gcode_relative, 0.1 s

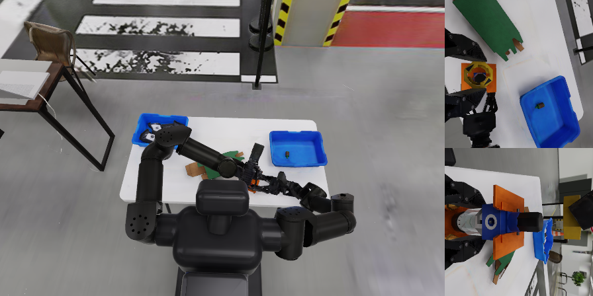R 368 -157 75, 31 89 -33, 94 -33 0, 44. L 364 -149 229, 47 -18 -86, -35 -94 0, 47. Camera -150 -28 1323, 50 3 -86, 5 -100 -1

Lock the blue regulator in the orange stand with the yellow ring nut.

T1 G91 G1 X0.0 Y0.0 Z0.0 A0.0 B0.0 C0.0 S0.0
T2 G91 G1 X-0.2 Y-1.9 Z-2.6 A0.0 B0.0 C0.0 S3.7
